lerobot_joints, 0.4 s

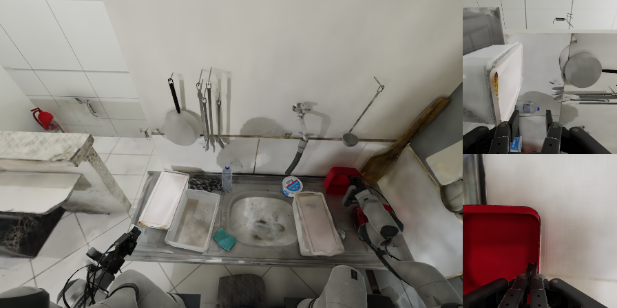R joints 69 -97 -106 -113 -150 177 -40, 621 -601 191, 97 4 -24, 25 -5 97, 3. L joints -31 -25 120 -163 -61 106 76, 284 475 197, 92 -40 1, -1 0 100, 40. Camera -75 52 1162, 65 1 -76, 2 -100 1
{"right_j1.pos": 69.2, "right_j2.pos": -97.2, "right_j3.pos": -106.2, "right_j4.pos": -112.6, "right_j5.pos": -149.9, "right_j6.pos": 176.9, "right_j7.pos": -39.8, "right_grip.pos": 3, "left_j1.pos": -30.6, "left_j2.pos": -24.8, "left_j3.pos": 120.5, "left_j4.pos": -162.6, "left_j5.pos": -61.2, "left_j6.pos": 106.3, "left_j7.pos": 76.0, "left_grip.pos": 45}

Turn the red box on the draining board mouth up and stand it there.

{"right_j1.pos": 69.0, "right_j2.pos": -94.0, "right_j3.pos": -106.1, "right_j4.pos": -114.3, "right_j5.pos": -147.8, "right_j6.pos": 175.6, "right_j7.pos": -38.1, "right_grip.pos": 0, "left_j1.pos": -30.6, "left_j2.pos": -24.8, "left_j3.pos": 120.5, "left_j4.pos": -162.6, "left_j5.pos": -61.2, "left_j6.pos": 106.3, "left_j7.pos": 76.0, "left_grip.pos": 45}
